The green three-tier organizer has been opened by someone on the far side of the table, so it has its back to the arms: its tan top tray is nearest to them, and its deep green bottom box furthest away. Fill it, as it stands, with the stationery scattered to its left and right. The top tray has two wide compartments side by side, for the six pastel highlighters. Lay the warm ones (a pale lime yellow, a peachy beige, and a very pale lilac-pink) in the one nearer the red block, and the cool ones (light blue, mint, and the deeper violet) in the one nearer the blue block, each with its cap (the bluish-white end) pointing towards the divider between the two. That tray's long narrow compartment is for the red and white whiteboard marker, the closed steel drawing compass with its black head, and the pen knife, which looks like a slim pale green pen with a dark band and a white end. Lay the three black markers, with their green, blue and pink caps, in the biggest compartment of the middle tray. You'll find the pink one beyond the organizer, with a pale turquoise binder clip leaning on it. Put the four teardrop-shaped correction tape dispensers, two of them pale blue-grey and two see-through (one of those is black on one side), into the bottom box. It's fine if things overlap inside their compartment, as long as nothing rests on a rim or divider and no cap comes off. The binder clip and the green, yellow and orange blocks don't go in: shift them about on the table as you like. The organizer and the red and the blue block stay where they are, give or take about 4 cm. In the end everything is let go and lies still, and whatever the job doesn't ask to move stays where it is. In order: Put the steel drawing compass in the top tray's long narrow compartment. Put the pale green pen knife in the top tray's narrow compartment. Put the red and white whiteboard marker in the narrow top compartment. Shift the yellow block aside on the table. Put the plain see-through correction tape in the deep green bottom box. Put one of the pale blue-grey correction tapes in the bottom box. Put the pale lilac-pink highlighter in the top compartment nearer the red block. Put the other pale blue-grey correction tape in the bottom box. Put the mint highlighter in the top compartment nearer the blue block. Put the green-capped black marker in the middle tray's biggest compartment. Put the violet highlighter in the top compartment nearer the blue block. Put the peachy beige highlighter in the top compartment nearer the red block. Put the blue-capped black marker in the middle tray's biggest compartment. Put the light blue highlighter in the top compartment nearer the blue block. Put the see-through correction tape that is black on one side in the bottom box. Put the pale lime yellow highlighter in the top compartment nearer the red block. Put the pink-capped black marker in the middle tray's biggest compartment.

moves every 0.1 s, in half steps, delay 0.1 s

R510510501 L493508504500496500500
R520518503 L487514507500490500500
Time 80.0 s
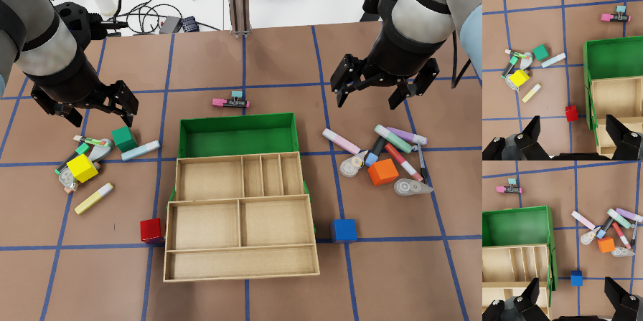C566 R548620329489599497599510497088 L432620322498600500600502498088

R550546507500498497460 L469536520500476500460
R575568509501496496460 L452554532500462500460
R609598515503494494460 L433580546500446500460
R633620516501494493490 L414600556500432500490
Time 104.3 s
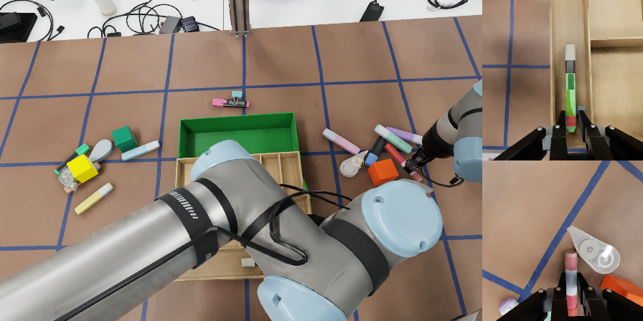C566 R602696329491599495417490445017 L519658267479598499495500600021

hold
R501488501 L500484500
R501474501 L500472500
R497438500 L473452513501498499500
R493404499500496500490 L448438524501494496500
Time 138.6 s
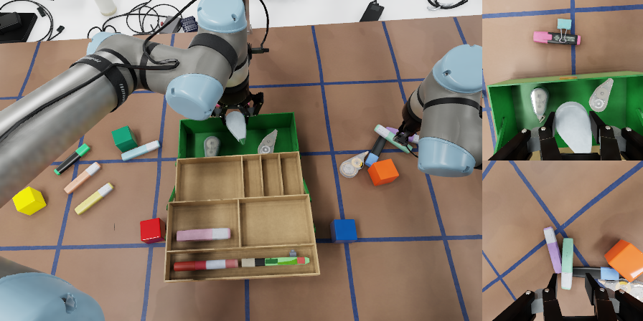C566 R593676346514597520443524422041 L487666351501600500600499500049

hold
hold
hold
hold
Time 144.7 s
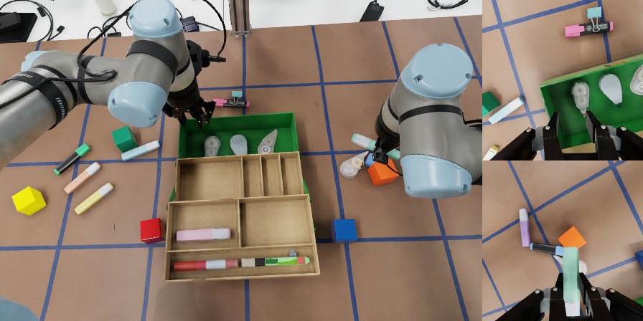C566 R566660325512599512463516408023 L454666349500600500597500477041

R341424374486462494490 L279524479500536500500
R338436371484464493490 L281528478500536500500
R336450370486464492490 L281530478500536500500
R335460368486464492490 L281532478500536500500
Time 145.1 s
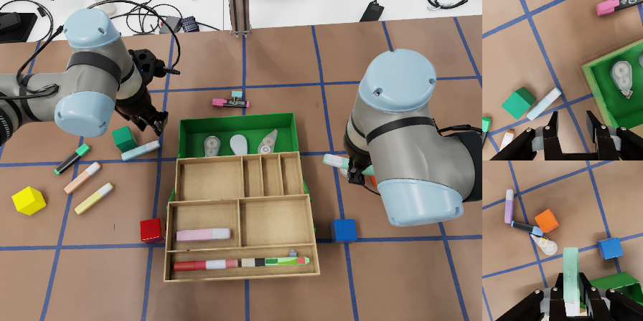C566 R549652312513599508476511404023 L431668347500600500593500464041

R333472367486464492490 L282534479500536500500
R332482366486464492490 L282534479500536500500
R343488374489468492490 L282536479500536500500
R356494384489470492490 L282536479500536500500
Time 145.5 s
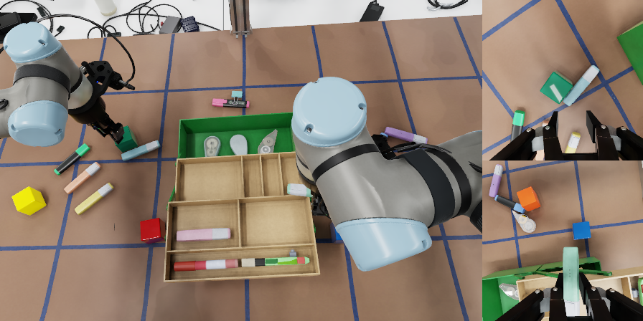C566 R526649295515599503493504400023 L401673344500600500586500449041

R386496408491476494490 L295534481500534500500
R412498427494482494490 L309532480500532500500
R443498452496488496490 L347528484499526499500
R466498472497492497490 L381522487499520499500
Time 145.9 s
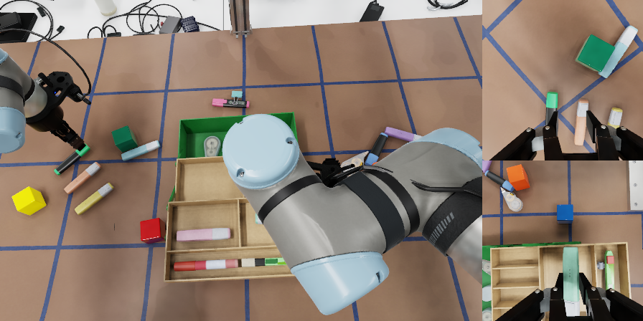C566 R513649284518598501502501400023 L377676342500600500578500437041

R481498485 L425516491499512499500
R491498492 L455510495500508500500
R496498496 L477506497
R499498499 L490504499
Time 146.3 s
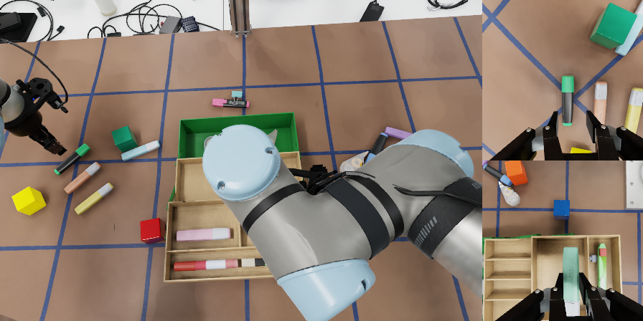C566 R511649283518598501504500400023 L369677341500600499575500434041

L496504499
L499504499
L499504499
L500504500
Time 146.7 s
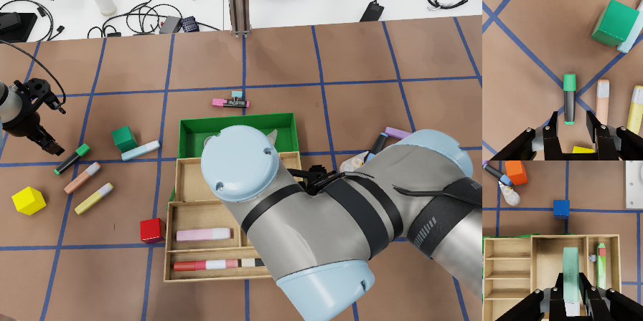C566 R511648282518598501504500400023 L368678341500600500574500433041

hold
hold
hold
hold
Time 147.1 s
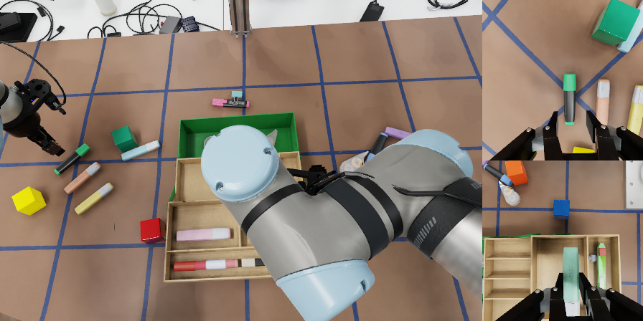C566 R511648282518598501504500400023 L367678341500600500574500433041

hold
R501510499 L500510500
R503520497 L500520500
R503538497501500501490 L501548501
R503552497 L500572500
R503558497 L500584500500502500500
R501560499 L500588500
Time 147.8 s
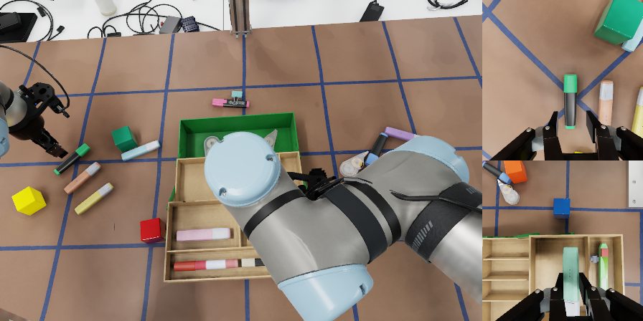C566 R511652282518598502504501400023 L367683341500600500574500433041

R501556499 L500578500
R501550499 L500564500
R501536499 L500552500
R501526499 L501542499
